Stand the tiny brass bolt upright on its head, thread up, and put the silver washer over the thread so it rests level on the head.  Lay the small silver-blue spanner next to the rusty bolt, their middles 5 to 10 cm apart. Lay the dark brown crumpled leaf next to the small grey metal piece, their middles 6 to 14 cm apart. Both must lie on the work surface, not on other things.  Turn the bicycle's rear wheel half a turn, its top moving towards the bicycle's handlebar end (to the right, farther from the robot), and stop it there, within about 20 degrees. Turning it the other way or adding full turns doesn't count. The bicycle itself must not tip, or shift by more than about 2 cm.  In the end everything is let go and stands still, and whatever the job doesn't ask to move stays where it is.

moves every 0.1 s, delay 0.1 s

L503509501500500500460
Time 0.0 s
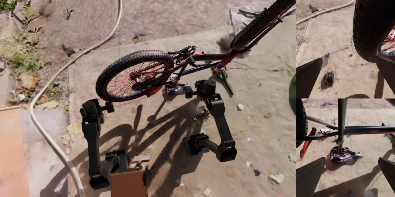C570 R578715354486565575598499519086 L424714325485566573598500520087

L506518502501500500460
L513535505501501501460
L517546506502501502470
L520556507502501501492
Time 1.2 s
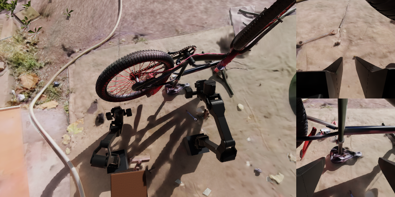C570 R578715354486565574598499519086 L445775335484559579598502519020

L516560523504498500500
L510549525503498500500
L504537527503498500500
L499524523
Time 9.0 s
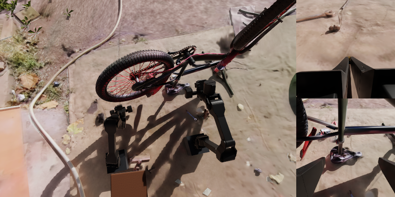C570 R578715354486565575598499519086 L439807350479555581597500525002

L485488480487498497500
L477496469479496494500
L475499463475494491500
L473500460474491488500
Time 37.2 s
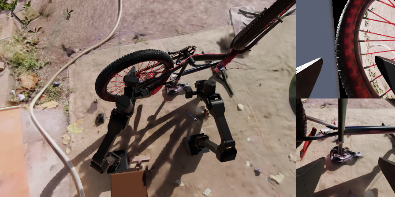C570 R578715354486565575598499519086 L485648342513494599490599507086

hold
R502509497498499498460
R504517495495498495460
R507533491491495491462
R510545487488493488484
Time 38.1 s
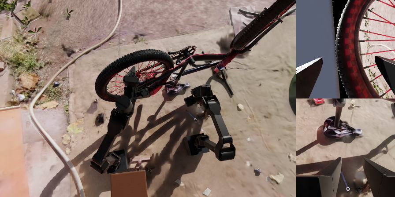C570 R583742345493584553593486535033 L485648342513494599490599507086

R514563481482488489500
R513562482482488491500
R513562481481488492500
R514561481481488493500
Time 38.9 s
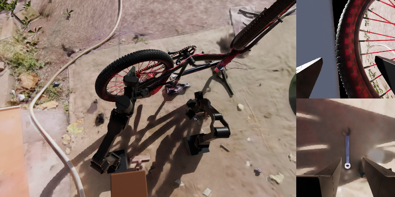C570 R594790329500600505573497568033 L485648342513494599490599507086

R502530498497498500500
R501522500
R500512501
R500507499
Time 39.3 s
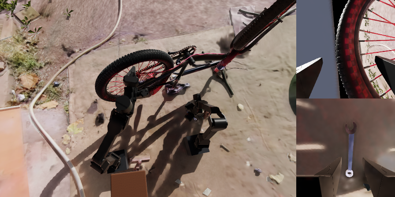C570 R594801328500600500572500570033 L485648342513494599490599507086

R500503500
hold
hold
hold
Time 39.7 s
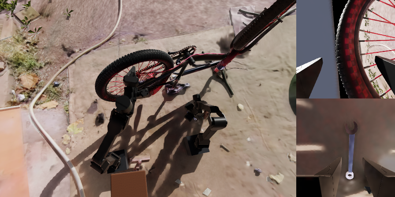C570 R594803328500600500572500570033 L485648342513494599490599507086

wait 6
R502507499
R504513499
R504516497
R503516498
R501511499
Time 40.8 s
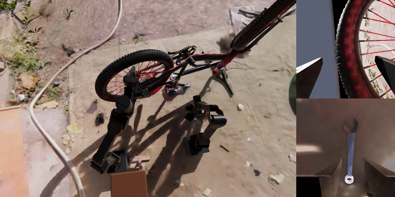C570 R596807327500600500572500570033 L485648342513494599490599507086

R500507500
R500502500
hold
hold
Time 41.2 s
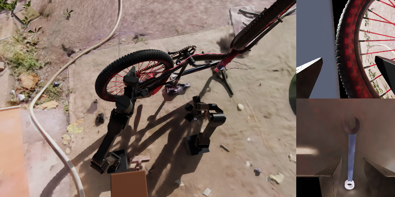C570 R596810327500600500572500570033 L485648342513494599490599507086

hold
R500501499500500500495
R500502498500500500495
R500502499500500500490
R501501500500501500490
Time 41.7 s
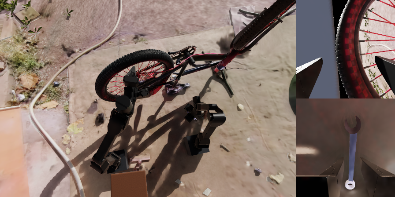C570 R596810327500600500572500570026 L485648342513494599490599507086

R500500501500500500495
R500500501500500499494
R500500501500500500491
R501500500500500500494
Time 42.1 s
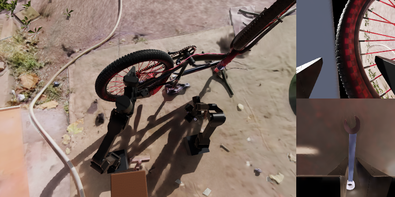C570 R595810327500600500571500570009 L485648342513494599490599507086

R501500501500500500495
R500500501500500500495
R500500500500500500495
R500500500500500500505
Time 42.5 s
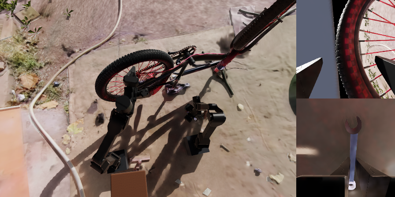C570 R596810327500600500572500570007 L485648342513494599490599507086

hold
hold
R500492500
R500483499
R504474497
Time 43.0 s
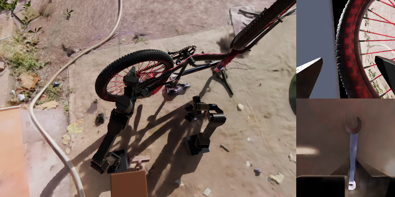C570 R596808327500600500572500570007 L485648342513494599490599507086

R508470495
R510475495
R509483494
R506491495
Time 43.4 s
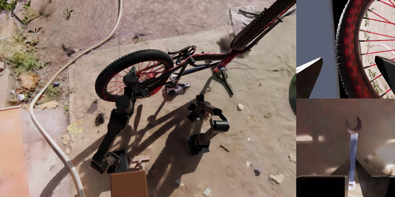C570 R598798325500600500572500569007 L485648342513494599490599507086

R503495497
R501498499
hold
hold
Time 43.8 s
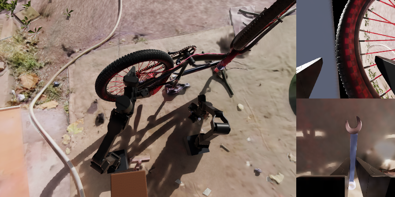C570 R599797324500600500572500570007 L485648342513494599490599507086

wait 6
R508499496
R517500492
R533500484500499499500
R544500478
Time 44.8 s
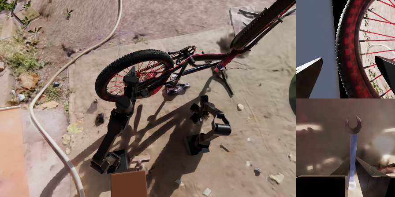C570 R604796322500600500572500569007 L485648342513494599490599507086

R554500473500501499500
R558500471
R560500468499502499500
R559500467
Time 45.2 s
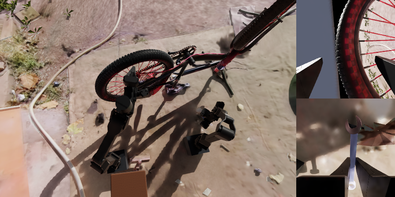C570 R625796311500600500572500569007 L485648342513494599490599507086

R557500464499502499500
R555500461
R552500457
R551499456
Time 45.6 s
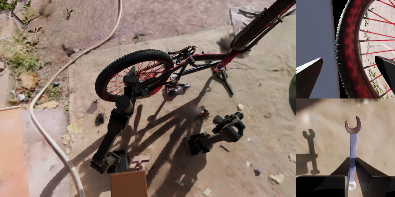C570 R646796296500600500574500567007 L485648342513494599490599507086

R548499456
R545500457499499499500
R535506466499498500500
R526512475499497500500
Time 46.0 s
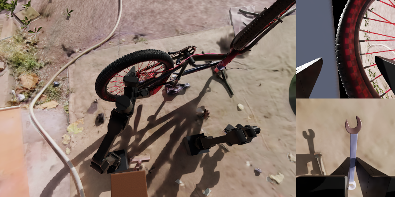C570 R664796278500600500574500568007 L485648342513494599490599507086

R514521487
R507527493
R502525499
R499521499
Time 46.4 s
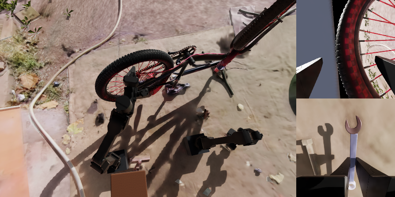C570 R669805273500600499572501569007 L485648342513494599490599507086

R500513500
R499508500
R500503500
hold
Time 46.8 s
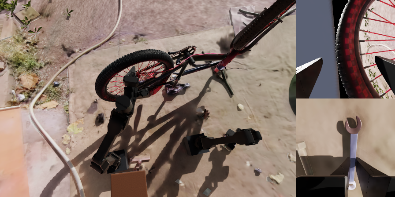C570 R669809273500600499572501569007 L485648342513494599490599507086

R500500500500499500527
R500500499500500500527
R499500500500500500518
hold
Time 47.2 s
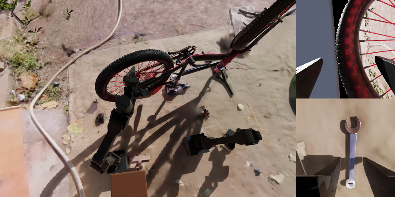C570 R669810273500600499572501570035 L485648342513494599490599507086

hold
hold
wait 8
R500490500
R499480499
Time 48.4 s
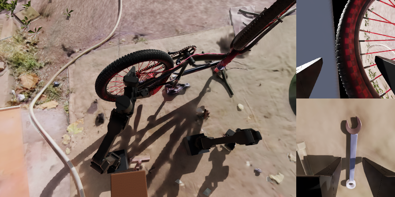C570 R669809273500600499572500570033 L485648342513494599490599507086

R493465508501507500540
R486456516501514500540
R471468534501528501539
R458485548502538502518
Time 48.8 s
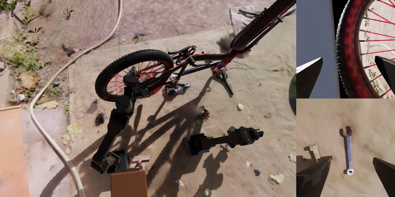C570 R666796278500600500580500559074 L485648342513494599490599507086

R453494555502542501505
R453494555501541500500
R453494554501540501500
R452493554501539501500
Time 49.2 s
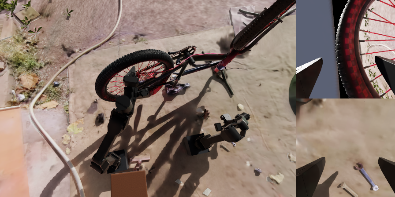C570 R648792300500600500600500507085 L485648342513494599490599507086

R453493553501539501500
R453493554501539501500
R463503545501534501500
R470513536501528501500
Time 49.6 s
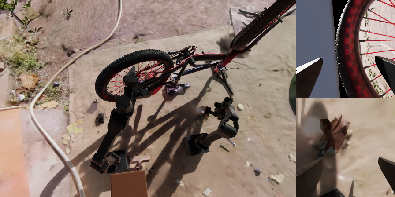C570 R631790321500600500590500455085 L485648342513494599490599507086

R485520517500515501500
R495521506500504500500
R501515500
R500509501
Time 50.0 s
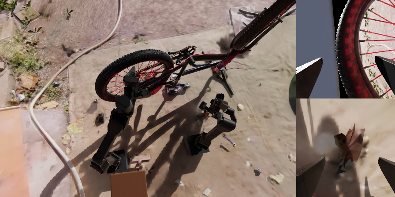C570 R626797328500600500580500440085 L485648342513494599490599507086

R501503501
hold
hold
hold
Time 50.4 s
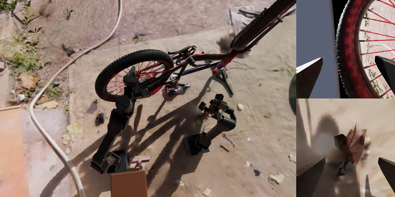C570 R626799328500600500580500440085 L485648342513494599490599507086

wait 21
R496507501500503500500
R493513503500506500500
R491518503500506500500
R492519503500506500500
R495519501500504501500
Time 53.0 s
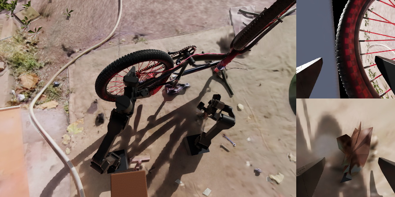C570 R623804329500600500576500435085 L485648342513494599490599507086

R498517501
R499512500
R500507500
R500503500
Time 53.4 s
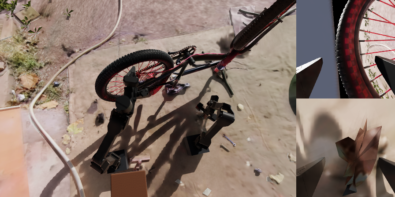C570 R623809329500600500574500433085 L485648342513494599490599507086

hold
hold
hold
R499501500500500500495
R499502500500500500495
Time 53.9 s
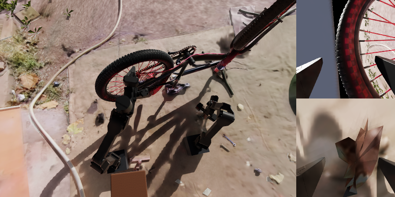C570 R623810329500600500574500433085 L485648342513494599490599507086

R500502500500500500495
R500501499500500500495
R499501499500500500495
R499501499499500500495
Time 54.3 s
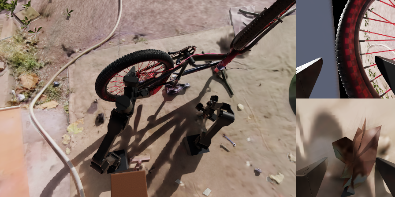C570 R622810329500600500574500433073 L485648342513494599490599507086

R499501499499500500495
R500501500500500500495
R500501500500500500495
R500501499500500500495
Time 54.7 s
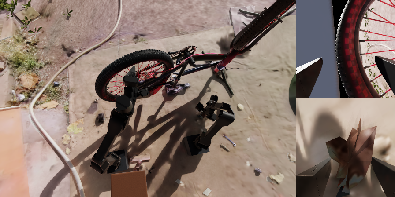C570 R622810329500600500574500433062 L485648342513494599490599507086

R500501500500500500495
R500501498499500500495
R500499502500500500495
R500499501500500500495
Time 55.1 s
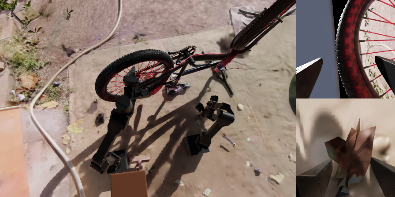C570 R622810329500600501574500433058 L485648342513494599490599507086

R499499500500500500495
R500500500500500500507
R500491500
R499483499
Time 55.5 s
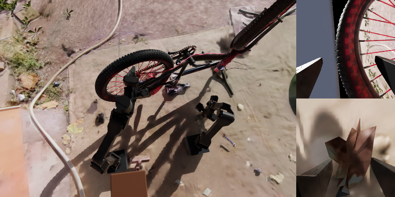C570 R622810329500600500574500433057 L485648342513494599490599507086

R503474497
R506470493
R508475492
R507483492
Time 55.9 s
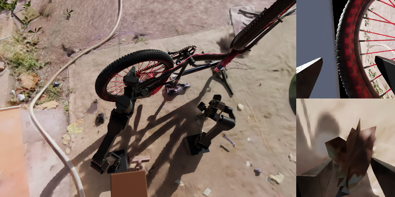C570 R624800327500600500574500433057 L485648342513494599490599507086

R505491495
R503494498
R501498500
R501499500
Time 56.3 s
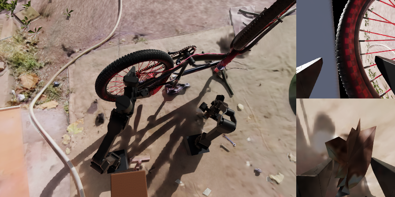C570 R625796325500600500574500433057 L485648342513494599490599507086

hold
hold
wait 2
R507499494
R513499487500501499500
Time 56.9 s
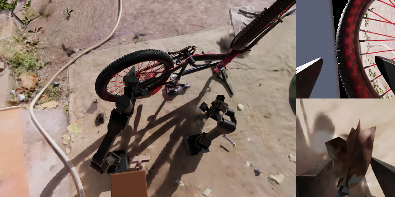C570 R626796325500600500574500433057 L485648342513494599490599507086

R526500473499504499500
R535501464500505500500
R543500456500507499500
R545500452500507499500
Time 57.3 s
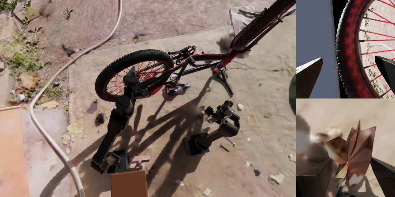C570 R636796313500600500570500429057 L485648342513494599490599507086

R547500450499507500500
R548500450499507500500
R547499451499506500500
R547499450500505499500
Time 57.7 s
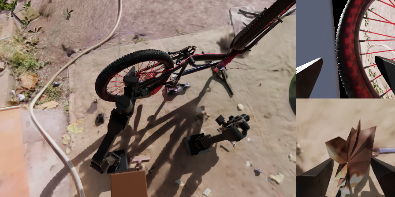C570 R654796294500600500563500422057 L485648342513494599490599507086

R547499451
R547500450
R547499451499497500500
R547499451499496500500
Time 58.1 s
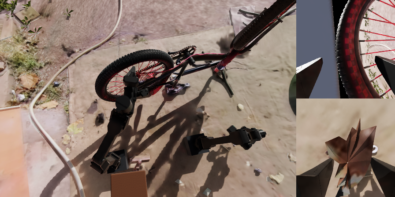C570 R672796274500600500560500420057 L485648342513494599490599507086

R547499451499494500500
R547499451499493500500
R545499452499492500500
R543499454499491500500
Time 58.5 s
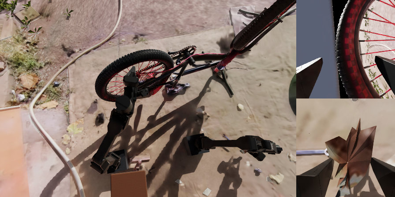C570 R690796254500600500567500426057 L485648342513494599490599507086

R534505463500493500500
R526511473500494500500
R514521485500496500500
R507527493
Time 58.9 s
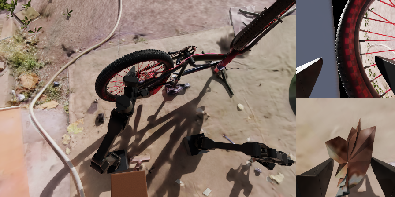C570 R702800240500600500573500432057 L485648342513494599490599507086

R502526499
R501522500
R500513500
R500508500
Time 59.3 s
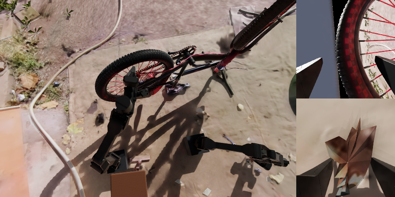C570 R703809239500600500575500433057 L485648342513494599490599507086

R500503500
hold
R500500500500500501529
R500500500500500500529
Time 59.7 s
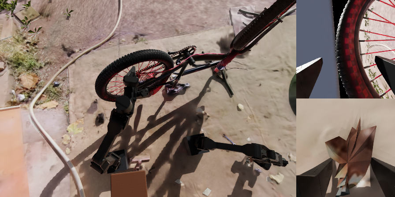C570 R703810239500600500575500433062 L485648342513494599490599507086

R500501501500500500518
hold
hold
hold
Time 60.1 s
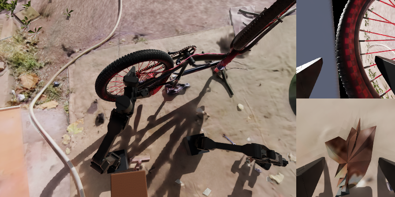C570 R703810239500600500575500433086 L485648342513494599490599507086

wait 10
R499491500
R499483499
R500465500
R501452500
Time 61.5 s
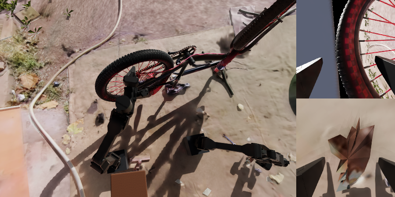C570 R703806239499600500574501433086 L485648342513494599490599507086

R500444500
R500442499
R500451500
R500460500
